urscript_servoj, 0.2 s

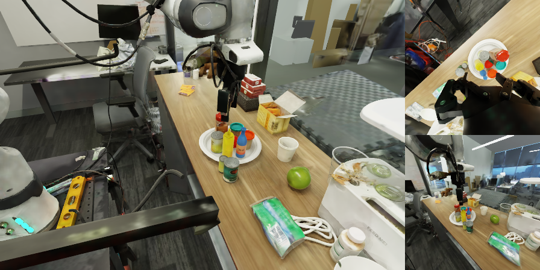R joints -3 10 2 -109 -2 120 38, 608 -20 171, 2 -1 -100, 63 77 1, 79. Camera 361 -532 505, 25 77 -59, 95 -31 0
servoj([-0.0534, 0.1812, 0.0286, -1.8949, -0.0368, 2.1002, 0.6687])
rq_move(13)

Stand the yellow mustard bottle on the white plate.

servoj([-0.0549, 0.1829, 0.0290, -1.8603, -0.0270, 2.0496, 0.6619])
rq_move(1)
